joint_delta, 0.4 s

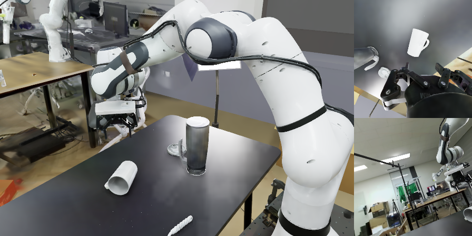R joints 6 38 -2 -89 1 127 42, 700 44 187, 0 -1 -100, 64 77 -1, 88. Camera -163 629 757, 62 -66 -43, -73 -69 0

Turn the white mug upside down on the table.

R330568595482704480357501
